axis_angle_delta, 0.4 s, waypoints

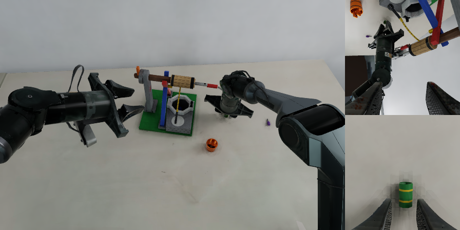R 463 -195 26, 22 -13 -97, -48 -87 1, 28. L 338 103 280, 46 -71 -53, 88 45 16, 48. Camera -2 27 714, 56 -3 -83, -5 -100 0

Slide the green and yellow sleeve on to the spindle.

right position: 0.2 -0.2 -1.0; rotation: 0.46 -0.60 -0.66 0.6; gripper: 2.8
left position: 0.0 0.0 0.0; rotation: 0.55 0.70 0.46 0.1; gripper: 4.8
